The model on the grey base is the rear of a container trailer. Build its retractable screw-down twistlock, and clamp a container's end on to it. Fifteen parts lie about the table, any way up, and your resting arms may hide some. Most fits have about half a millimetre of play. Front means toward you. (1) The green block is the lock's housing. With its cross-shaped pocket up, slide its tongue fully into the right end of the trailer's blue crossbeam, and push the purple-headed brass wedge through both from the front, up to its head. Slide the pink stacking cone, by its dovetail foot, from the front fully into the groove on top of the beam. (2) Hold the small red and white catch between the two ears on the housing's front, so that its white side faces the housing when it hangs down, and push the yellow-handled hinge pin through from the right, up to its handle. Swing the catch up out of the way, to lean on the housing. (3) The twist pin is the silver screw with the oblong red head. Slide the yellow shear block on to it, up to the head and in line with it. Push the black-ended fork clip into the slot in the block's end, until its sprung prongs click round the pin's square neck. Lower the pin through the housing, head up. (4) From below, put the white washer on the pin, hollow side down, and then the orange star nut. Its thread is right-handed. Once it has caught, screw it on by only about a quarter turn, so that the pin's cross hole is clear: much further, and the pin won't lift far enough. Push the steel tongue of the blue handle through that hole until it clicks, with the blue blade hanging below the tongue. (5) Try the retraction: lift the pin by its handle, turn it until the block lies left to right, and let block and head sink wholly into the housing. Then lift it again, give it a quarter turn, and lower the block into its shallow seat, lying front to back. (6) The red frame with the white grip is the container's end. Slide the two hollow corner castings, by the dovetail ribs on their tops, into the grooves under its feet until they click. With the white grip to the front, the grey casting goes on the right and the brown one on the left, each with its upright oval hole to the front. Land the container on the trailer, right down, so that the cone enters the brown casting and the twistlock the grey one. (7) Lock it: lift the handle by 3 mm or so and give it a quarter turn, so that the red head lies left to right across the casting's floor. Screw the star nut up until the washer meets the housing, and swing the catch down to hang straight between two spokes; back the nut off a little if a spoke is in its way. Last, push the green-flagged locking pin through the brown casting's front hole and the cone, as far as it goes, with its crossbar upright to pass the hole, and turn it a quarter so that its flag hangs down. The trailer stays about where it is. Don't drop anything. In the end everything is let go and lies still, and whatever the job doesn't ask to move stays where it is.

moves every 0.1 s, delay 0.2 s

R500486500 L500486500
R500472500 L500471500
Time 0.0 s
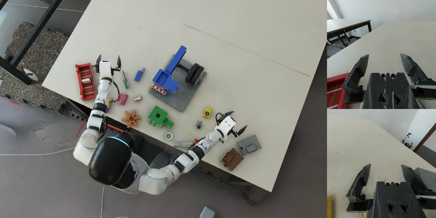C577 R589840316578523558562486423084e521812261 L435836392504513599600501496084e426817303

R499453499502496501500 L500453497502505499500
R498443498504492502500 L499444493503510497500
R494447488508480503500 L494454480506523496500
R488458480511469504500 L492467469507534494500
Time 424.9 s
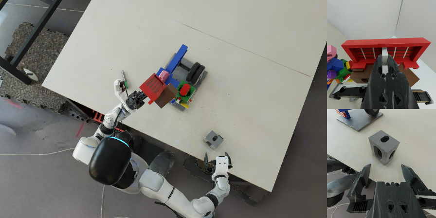C577 R559839276497551586600499503083e530787220 L491769331577455545482417448012e432824290

R501495496
R501496499
R501498500
hold
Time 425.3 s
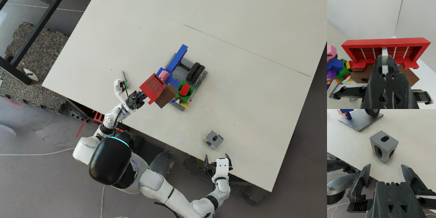C577 R559838275497550586600500503083e530786219 L491769331577455545482417448012e432824290

R501499499
hold
hold
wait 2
R500501496
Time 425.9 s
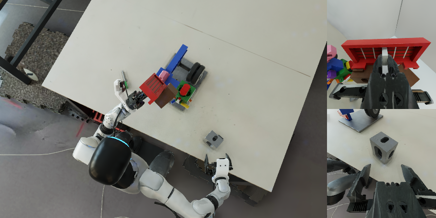C577 R559837275497550587600500503083e530785219 L491769331577455545482417448012e432824290

R500502493
R500502494
R500501495
R501501494
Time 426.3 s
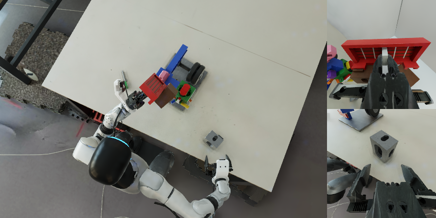C577 R559837274497550586600499503083e530785219 L491769331577455545482417448012e432824290

R501501492
R501501493
R501500496
hold
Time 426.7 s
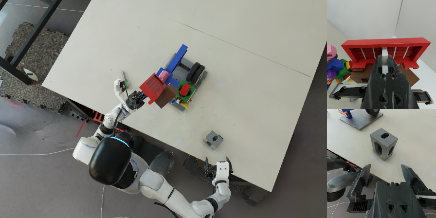C577 R559838271497550586600499503083e530786218 L491769331577455545482417448012e432824290

hold
hold
hold
hold
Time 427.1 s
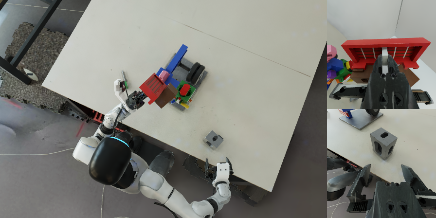C577 R559838271497550587600499503083e529786218 L491769331577455545482417448012e432824290

hold
R498502508505504495500
R496503516509506489500
R489502523514512485500
R486499525518518485500
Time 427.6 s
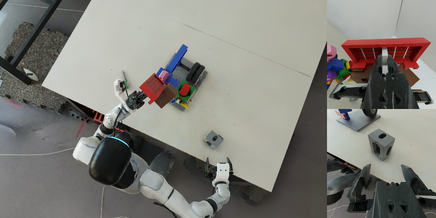C577 R560838272503547588600496499083e529787217 L491769331577455545482417448012e432824290

R484493523521522489500
R484491519522524493500
R485488517522525497500
R484487515521526499500
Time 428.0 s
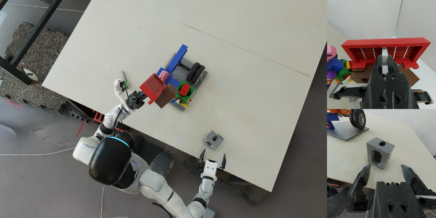C577 R558838279533525591594484470083e524795215 L491769331577455545482417448012e432824290

R485486513518523501500
R485487513515520502500
R489490510509510500500
R491494507504503499500
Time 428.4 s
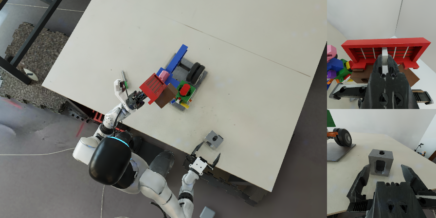C577 R554835283563504578578496437083e518805214 L491769331577455545482417448012e432824290

R494497504
R494497505
R494497505501497500500
R494497505501497500500
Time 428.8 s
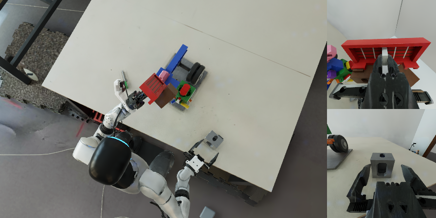C577 R553833284569501573573499431083e516808215 L491769331577455545482417448012e432824290

R495498504
R496499503
R498499502
hold
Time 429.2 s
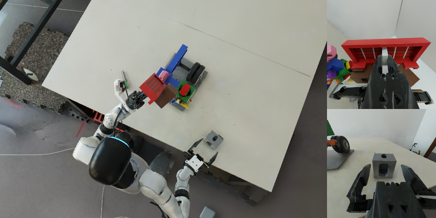C577 R552833285568500574574499432083e516808215 L491769331577455545482417448012e432824290

hold
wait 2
R506500507
R511500514
R516502516
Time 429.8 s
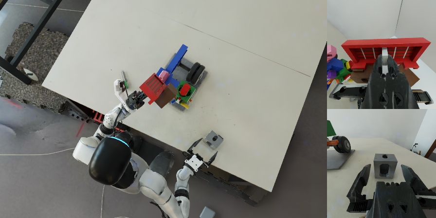C577 R552832286566499575575499434083e517808216 L491769331577455545482417448012e432824290

R517504514
R514504509
R511503505
R507502501
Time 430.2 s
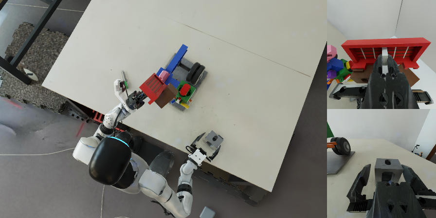C577 R556832292566499575575498434083e519810220 L491769331577455545482417448012e432824290

R504500500
R503500499
R503499499
R503499500
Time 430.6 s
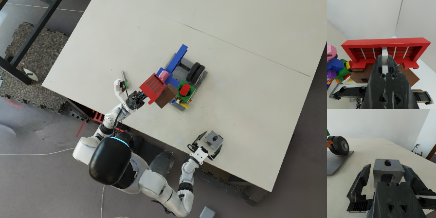C577 R557833293566500575575498434083e519810221 L491769331577455545482417448012e432824290

R503499499
R502500500
hold
hold
